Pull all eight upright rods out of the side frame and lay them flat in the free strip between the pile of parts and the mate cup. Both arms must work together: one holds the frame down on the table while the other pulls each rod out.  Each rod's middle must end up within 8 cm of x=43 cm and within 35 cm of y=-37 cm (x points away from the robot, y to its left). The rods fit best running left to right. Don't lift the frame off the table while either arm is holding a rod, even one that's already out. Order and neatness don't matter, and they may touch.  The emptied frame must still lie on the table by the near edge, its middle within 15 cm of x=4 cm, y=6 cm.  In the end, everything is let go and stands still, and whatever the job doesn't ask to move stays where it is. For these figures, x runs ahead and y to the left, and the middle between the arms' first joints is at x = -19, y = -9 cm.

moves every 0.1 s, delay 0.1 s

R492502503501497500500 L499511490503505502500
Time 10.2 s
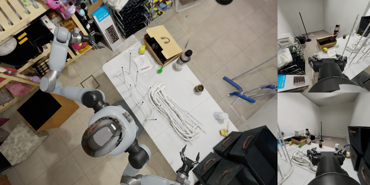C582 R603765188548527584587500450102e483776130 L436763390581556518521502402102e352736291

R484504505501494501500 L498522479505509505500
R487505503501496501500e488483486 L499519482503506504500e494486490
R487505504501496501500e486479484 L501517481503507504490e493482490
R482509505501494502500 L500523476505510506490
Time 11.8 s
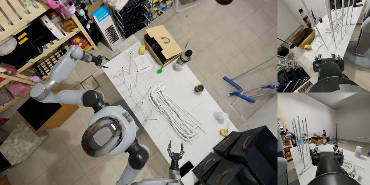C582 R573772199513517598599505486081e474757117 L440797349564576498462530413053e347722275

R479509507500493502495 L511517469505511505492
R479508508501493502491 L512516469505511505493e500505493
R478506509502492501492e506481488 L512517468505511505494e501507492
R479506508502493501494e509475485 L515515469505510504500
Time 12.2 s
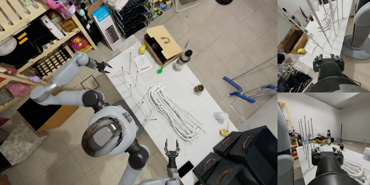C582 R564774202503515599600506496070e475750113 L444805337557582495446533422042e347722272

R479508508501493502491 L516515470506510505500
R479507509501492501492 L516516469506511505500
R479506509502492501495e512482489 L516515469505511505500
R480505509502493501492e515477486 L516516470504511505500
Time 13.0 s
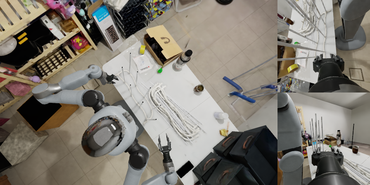C582 R548779210483510598598507517053e483740106 L455819316541591496421533448041e348724280

R479506510501492501500 L522516474505511504500
R479505511501493501495 L524516476503508502500
R480504512502493501500e522489494 L524518479501504502500
R482503512502493501500e527486492 L522517483501503501500
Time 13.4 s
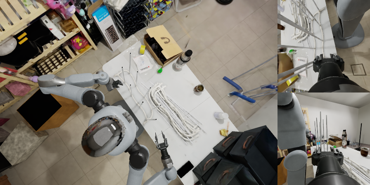C582 R540781214473507596596507527047e491736103 L464827307536593497415531458041e352726297

R487504507500495501500 L514511489
R491502507501496501500 L511510496
R492501508501496501500e518494497 L513510501
R493501508501497500500e520492497 L513510502
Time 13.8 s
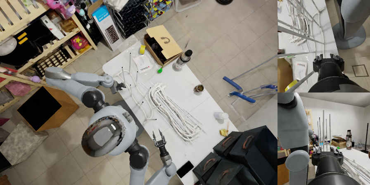C582 R536782217466506594594508533046e498733102 L470831304536593496414532460041e358730310

R493502505500497500500 L510509501
R494501504 L508507501
R496501504501498501500 L507505501
R497500504e511498499 L506504502
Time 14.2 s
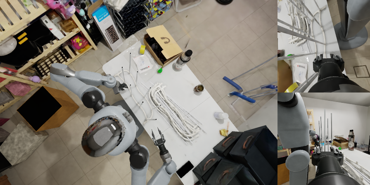C582 R533782219463505593593508536046e503731101 L474834304536593496414532460041e362733316

R498501503e510496499 L505504502
R497501502500498500500 L504504502e502513497
R496501502 L504504502e501514494
R497500503 L505504500
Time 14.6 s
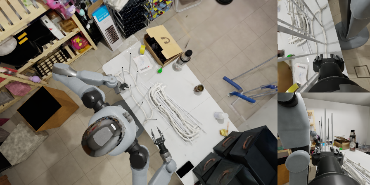C582 R533782220461505592592508538046e505731101 L475835304536593496414532460041e364736317

R498500502 L503502501
hold
Le499505496
Le499505496
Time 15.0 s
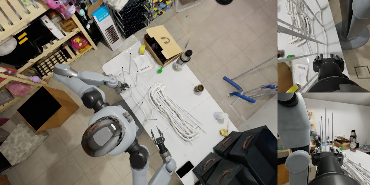C582 R532782221461504592592508538046e506731101 L476836304536593496414531460041e364738317

hold
hold
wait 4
L505511500500500500495
L508520501500500500495
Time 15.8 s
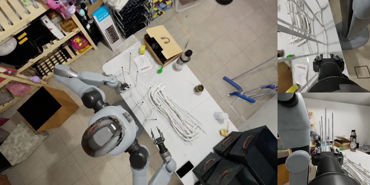C582 R532782221461504592592508538046e506731101 L477837304536593496414532461040e365740316

L506521501
L505517500500500501493
L505514499500500500493e503519490
L504512498500500500495e501517488
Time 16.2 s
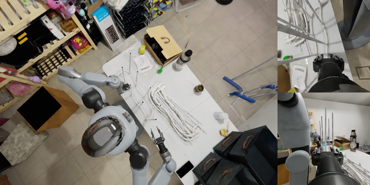C582 R532782221461504592592508538046e506731101 L480844305536593497414532461032e367747315

L501508498
L501505499499500500493
L501506499500500500493
L501505499500500500495
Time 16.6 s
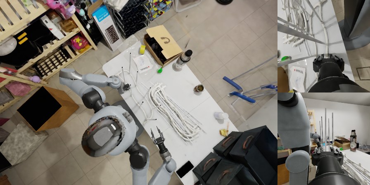C582 R532782221461504592592508538046e506731101 L481847305536593497414532461025e368751313

L500502498499500500475
L500500499500500500476e500504496
L500500500500500500486e499504496
L500500500500500500487
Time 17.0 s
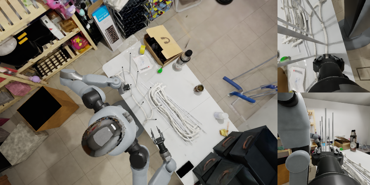C582 R532782221461504592592508538046e506731101 L481848304536593497414532461014e368752312

L500500500500500500487
L500500499500500500487
L499501499
L498502499
L498502499
L497503499
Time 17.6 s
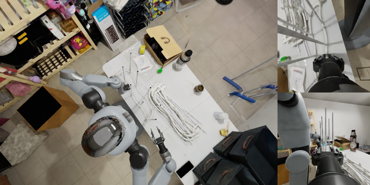C582 R532782221461504592592508538046e506731101 L481848304536593497414532461014e368752311

L496504500
L496505500
L495505500e497502494
L494506500e497502494
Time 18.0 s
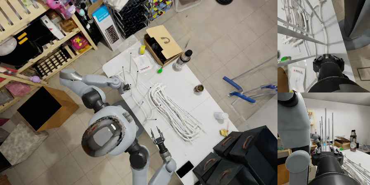C582 R532782221461504592592508538046e506731101 L481848304537593497414533461014e367752311

L494506500
L494506500
L494506500
L494506500
L494506500
L494506500
L494506500
L494506500
L494506500
L494506500
L494506500
L494506500
L494506500
R495501514500500500490 L494506500
R489501527500500500490 L494506500
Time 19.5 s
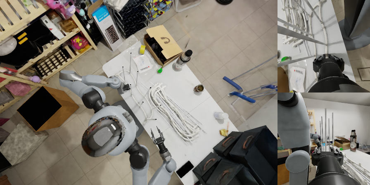C582 R532783223462505592592508537043e507732101 L481848304537593497414533461014e367752310

R485498533501499500486 L494506500
R485498534501499500491 L494506500
R488498525501499500486e503515504 L494506500
R491498517501499501490e499513504 L494506500
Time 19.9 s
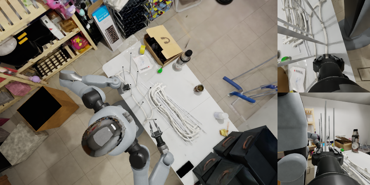C582 R526783235461505592592508539027e510736102 L481848304537593497414533461014e367752310

R497499509501501501474 L494506500
R499499503500500500478 L494506500
R500500500500500500488 L494506500
R500500500500500500492 L494506500
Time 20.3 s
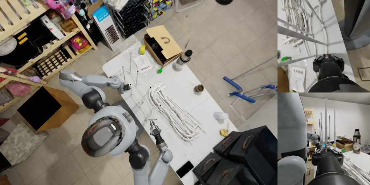C582 R526783237461504592592508538009e510738103 L481848304537593497414533461014e367752310

R500500500500500500492 L494506500
R500500500500500500492 L494506500
R500496500 L494506500
R500492500 L494506500
R501478501 L494506500
R502465503 L494506500
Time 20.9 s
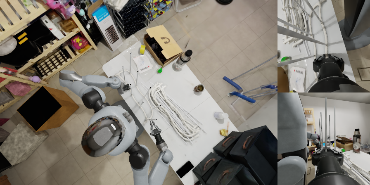C582 R526782237462507592592510538010e509736102 L481847305538593497414534461014e367752310

R501447505 L493507499
R501441504 L494505498
R500464502 L494505498
R499489501 L494506498
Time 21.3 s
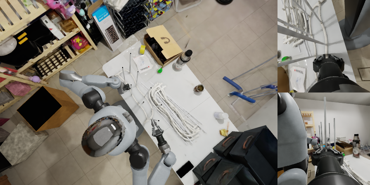C582 R527762239461504592592508539010e506732101 L481848305537593497414533461014e367752310

L494506498
L494505498
L494505498
L494506498
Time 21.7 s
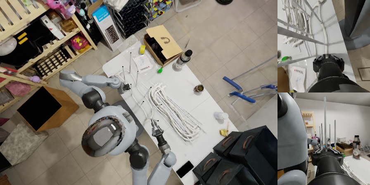C582 R527762239461504592592508539010e507732101 L481848305537593497414533461014e367752310

L494506498
L494505498
L493505498
L494506498
L494506498
L494505498
L494505498
R513494503498500497492 L494506498
R527489507495500495492 L494506498
R526489507496500495492 L494505498
R526494508495499494492 L494505498
R532499509493499493492 L494506498
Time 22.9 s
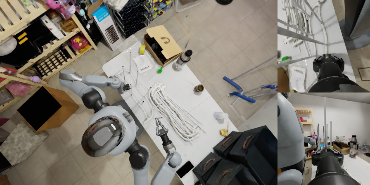C582 R537759241462513591592506538010e515732102 L481848305537593497414533461014e367752310

R535499510492499491492 L494506498
R534502511492500491492 L494505498
R534504512492499491492 L494505498
R533506511492499492492 L494506498
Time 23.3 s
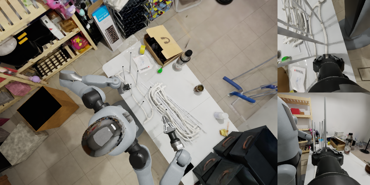C582 R551760246463529588592500538010e530729105 L481848305537593497414533461014e367752310

R534508510492499492492 L494506498
R534510510492499492492 L493505498
R534511511492500492492 L494505498
R533512511492500492492 L494506498
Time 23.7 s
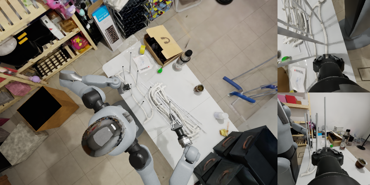C582 R564765250467543584592494539010e545723110 L481848305537593497414533461014e367752310

R532513511491499492492 L494506498
R532514510491499492492 L494505498
R531515510492499492492 L494505498
R531517510492500492492 L494506498
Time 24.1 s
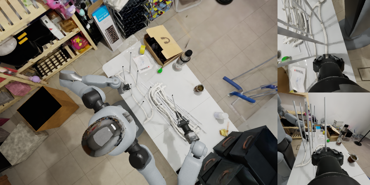C582 R577770254472556578590488541010e557715117 L481848305537593497414533461014e367752310

R530517510491500492492 L494506498
R529518509491499492492 L494505498
R530519510491499492492 L494505498
R529520509491500493492 L494506498
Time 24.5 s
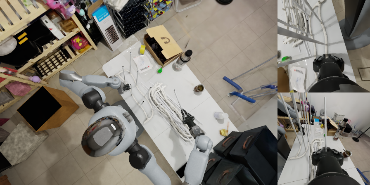C582 R590777258479568570588482544010e568707126 L481848305537593497414533461014e367752310

R528521509491500493492 L494506498
R528522509491499493492 L494505498
R528522508491499493492 L494505498
R528523508491500492492 L494506498
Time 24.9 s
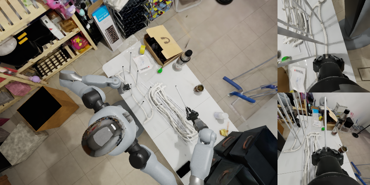C582 R601785262486578561586479547010e576701138 L481848305537593497414533461014e367752310

R527524508491500492492 L494506498
R525524508492499493492 L493505498
R526525508491499492492 L493505498
R526526508491500492492 L494506498
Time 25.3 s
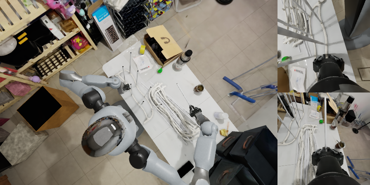C582 R613795265496586551583475550010e583697151 L481848305537593497414534461014e367752310

R524525508491500493492 L494506498
R524527506491500493492 L494505498
R525528507491499492492 L494505498
R523528507491499492492 L494505498
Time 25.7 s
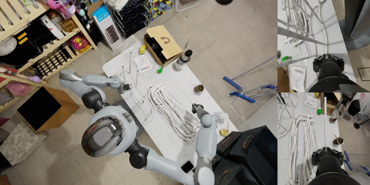C582 R623805269505591540580472554010e587696165 L481848305537593497414533461014e367752310

R522528507491500492492 L494506498
R522530506491500492492 L494506498
R521530506491499493492 L494505498
R520530505492499493492 L493505498
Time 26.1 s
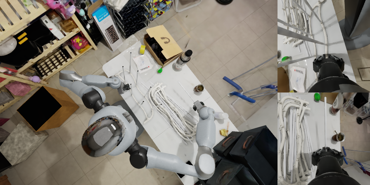C582 R631816272515595529576470558010e590698179 L481848305537593497414533461014e367752310

R520531506492500492492 L494506498
R518532505492500493492 L494506498
R516532506495499496492 L493505498
R517532504 L494505498
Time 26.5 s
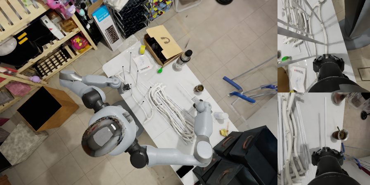C582 R638828275523595521573469561010e591704192 L481848305537593497414533461014e367752310

R516531502 L494506498
R511520501 L494506498
R508515502 L494505498
R507515504 L494505498
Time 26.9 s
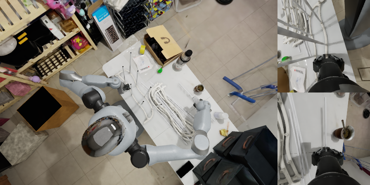C582 R644838275524595520573469561010e591711198 L481848305537593497414533461014e367752310

R505516503 L494506498
R504513503 L494506498
R504509502 L494505498
R502508502 L493505498
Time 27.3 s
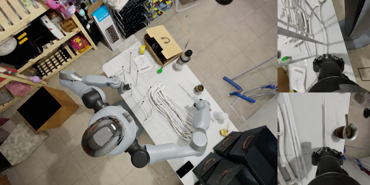C582 R645843276524595520573469561010e591715202 L481848305537593497414533461014e367752310

R502506502e498500511 L494506498
R501505503e498499512 L494506498
R504504501 L493505498
R504505500 L494505498
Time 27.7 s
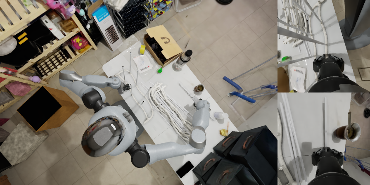C582 R646845277524595520573469561010e590716204 L481848305537593497414533461014e367752310

R502506500 L494506498
R501504500 L494506498
R500501500500500500514 L494505498
R500501500500500500510e499497505 L494505498
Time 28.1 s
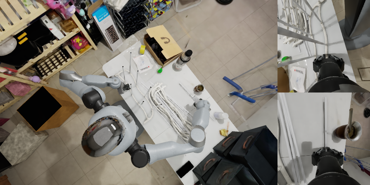C582 R647847277524595520573469561010e590717206 L481848305537593497414533461014e367752310

R500501500500500500507e499497506 L494506498
L494506498
L494505498
L494505498
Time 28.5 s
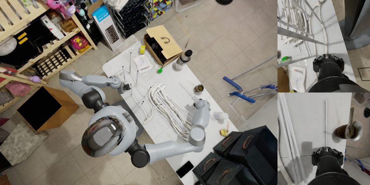C582 R646847277524595520573469561018e590716206 L481848305537593497414533461014e367752310

L494506498
L494506498
L494505498
L493505498
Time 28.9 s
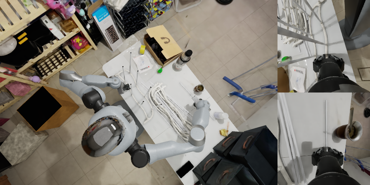C582 R647847277524595520573469561018e590716206 L481848305537593497414533461014e367752310

L494505498
L494506498
L494506498
L494505498
L494505498
L494506498
L493506498
L493505498
L494505498
L494505498
R494483497503500503500 L494506498
R488466493507500506500 L494506498
R479457489511501510500 L493505498
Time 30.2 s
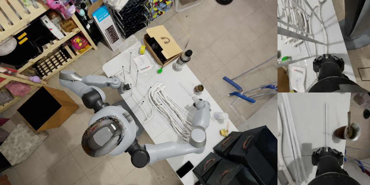C582 R645841276520595524574469560018e591712200 L481848305537593497414533461014e367752310

R469457488513500513500 L494505498
R459463487514500514500 L494506498
R456467487515501513500 L493506498
R452470487515500513506 L494505498
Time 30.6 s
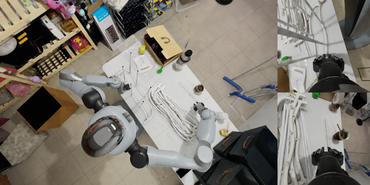C582 R630825270503590543580472553018e591703178 L481848305537593497414533461014e367752310

R452470487514500513506 L494505498
R452469488514500513509 L494505498
R452469488515500513506 L494505498
R453469487515500514509 L494506498
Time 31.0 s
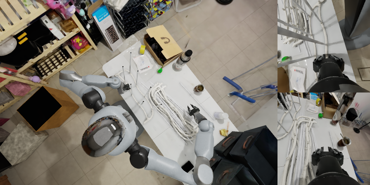C582 R611813265488579560585477548027e585702156 L481848305537593497414533461014e367752310

R453469487514500514506 L494506498
R454469488514500513509 L494505498
R454469487515500513506e473516455 L493505498
R454470486515500513507e471517458 L494505498
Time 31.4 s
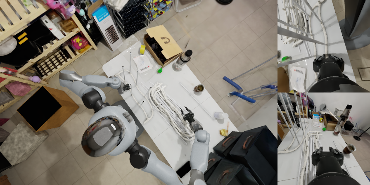C582 R593800260474561575589484544037e576706138 L481848305537593497414533461014e367752310

R454470486514501513505 L494505498
R454470487514501513505 L494506498
R454470487514500513500 L494506498
R458480487512500511500 L493505498
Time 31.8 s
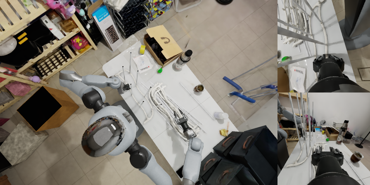C582 R575787255465538586591492540043e566712124 L481848305537593497414533461014e367752310

R463487488510500509500 L493505498
R466491489508500509500 L494506498
R466494489508500509500 L494506498
R465497489509500508500 L493505498
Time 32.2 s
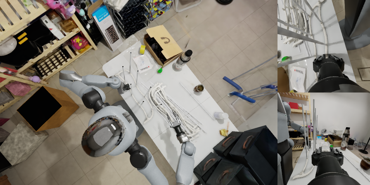C582 R561782251462521590592497540043e559714118 L481848305537593497414533461014e367752310

R468499489508500508500 L494505498
R479500493504500506500 L494505498
R483501495502500504500 L494505498
R484500495503500503500 L494506498
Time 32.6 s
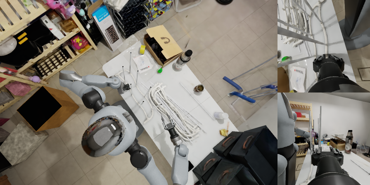C582 R552782248461510591592501539043e557714117 L481848305537593497414533461014e367752310

R483501494502500503500 L493506498
R486501495 L493505498
R488500496502500502500 L494505498
R491499497 L494505498
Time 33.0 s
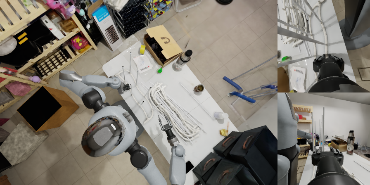C582 R546781246461506592592503539043e556714116 L481848305537593497414533461014e367752310

R492501498 L494505498
R493500498501500501500 L493506498
R493501498 L494506498
R493501498 L494505498
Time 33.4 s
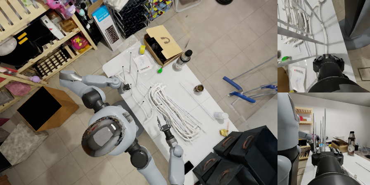C582 R544782245461505592592504539043e556714116 L481848305537593497414533461014e367752310

R493500498501499501500 L494505498
R496500498 L494506498
R498501499 L493506498
L493505498
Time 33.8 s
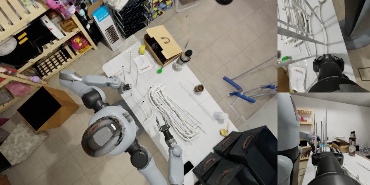C582 R542782245460503592592504540043e558714117 L481848305537593497414533461014e367752310

L494505498
L494505498
L494506498
L494506498
L493505498
L493505498
L494505498
L494506498
L494506498
L494505498
R495501514500500500492 L493505498
R491502529500500500492 L493505498
R489500520500498500494 L494505498
R488501519500498501491 L494505498
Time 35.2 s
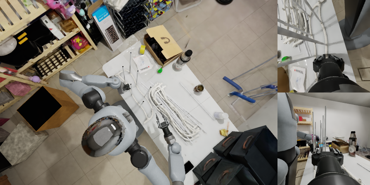C582 R540782252460503591592504540036e564714123 L481848305537593497414534461014e367752310

R489503528500499500492 L494506498
R488501520500498500495 L494506498
R492499512500499500490 L493505498
R496501512500500500491 L494505498
